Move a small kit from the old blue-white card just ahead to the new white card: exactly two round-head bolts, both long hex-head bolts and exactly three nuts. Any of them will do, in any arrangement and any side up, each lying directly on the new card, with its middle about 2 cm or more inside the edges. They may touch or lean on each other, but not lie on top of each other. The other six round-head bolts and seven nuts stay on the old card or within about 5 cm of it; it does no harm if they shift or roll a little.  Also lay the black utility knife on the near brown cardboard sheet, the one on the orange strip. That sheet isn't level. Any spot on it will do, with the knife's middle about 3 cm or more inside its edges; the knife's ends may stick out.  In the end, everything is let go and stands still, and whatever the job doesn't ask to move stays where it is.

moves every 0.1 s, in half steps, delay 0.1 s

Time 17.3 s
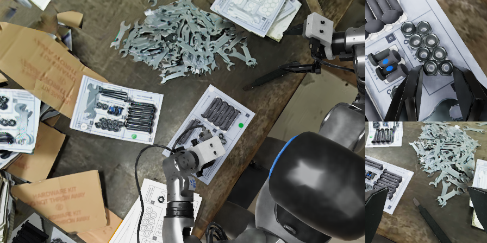C579 R554690329419557513520506598082e604688295 L517740275553581524541499409030e496693217

L481440466500488500490
L460426440502476499490
L447420417503466498490
L451416422506468495490
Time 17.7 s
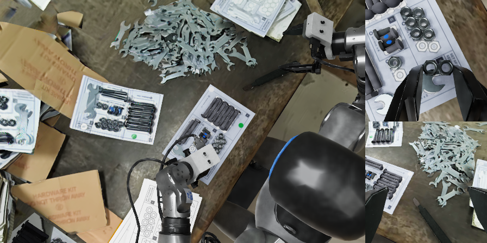C579 R554690329419557513520506598082e604688295 L510730265549582529553498415030e495688208

L470440455506480498490
L490466490506492498490
L505486509505500496490
L500496503
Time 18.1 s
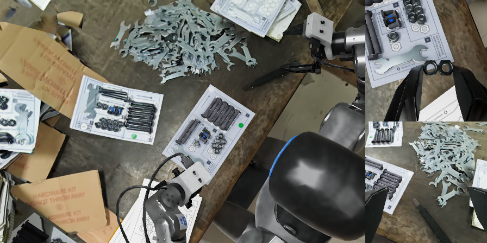C579 R554690329419557513520506598082e604688295 L506723259547581534560499420030e495682199

hold
hold
hold
L496500498503496498490e503502495
L487504490503490498490e513504484
